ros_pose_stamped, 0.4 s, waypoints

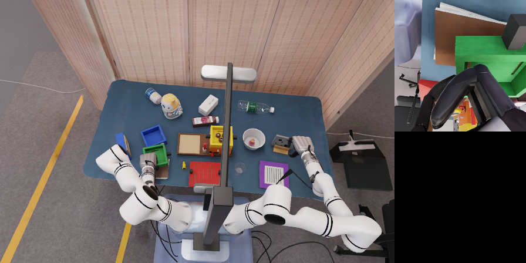R 351 -410 207, 12 41 -90, 99 -3 12, 30, tips -17 92 123, -33 117 147, -32 73 91, -46 74 76, -62 80 65. L 293 260 78, 14 -49 -86, 96 27 1, 9, tips 14 93 110, 41 106 143, 35 74 84, 48 75 70, 64 78 60. Camera -183 38 1301, 49 1 -87, 4 -100 1
right_pose: {position: {x: 0.3505, y: -0.4098, z: 0.2067}, orientation: {x: -0.690, y: -0.690, z: -0.194, w: 0.104}}
right_gripper: {position: 0.0298}
right_thumb: {thumb_x: -0.0170, thumb_y: 0.0917, thumb_z: 0.1225}
right_index: {index_x: -0.0326, index_y: 0.1170, index_z: 0.1471}
right_middle: {middle_x: -0.0322, middle_y: 0.0734, middle_z: 0.0908}
right_ring: {ring_x: -0.0459, ring_y: 0.0741, ring_z: 0.0763}
right_little: {little_x: -0.0621, little_y: 0.0799, little_z: 0.0655}
left_pose: {position: {x: 0.2927, y: 0.2598, z: 0.0784}, orientation: {x: 0.584, y: 0.768, z: -0.155, w: 0.212}}
left_gripper: {position: 0.0089}
left_thumb: {thumb_x: 0.0140, thumb_y: 0.0930, thumb_z: 0.1101}
left_index: {index_x: 0.0408, index_y: 0.1064, index_z: 0.1432}
left_middle: {middle_x: 0.0354, middle_y: 0.0741, middle_z: 0.0842}
left_ring: {ring_x: 0.0484, ring_y: 0.0754, ring_z: 0.0699}
left_little: {little_x: 0.0643, little_y: 0.0785, little_z: 0.0600}

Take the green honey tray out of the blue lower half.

right_pose: {position: {x: 0.3505, y: -0.4097, z: 0.2067}, orientation: {x: -0.689, y: -0.690, z: -0.194, w: 0.105}}
right_gripper: {position: 0.0345}
right_thumb: {thumb_x: -0.0168, thumb_y: 0.0922, thumb_z: 0.1218}
right_index: {index_x: -0.0326, index_y: 0.1167, index_z: 0.1471}
left_pose: {position: {x: 0.2502, y: 0.2527, z: 0.0503}, orientation: {x: 0.600, y: 0.756, z: -0.162, w: 0.205}}
left_gripper: {position: 0.0000}
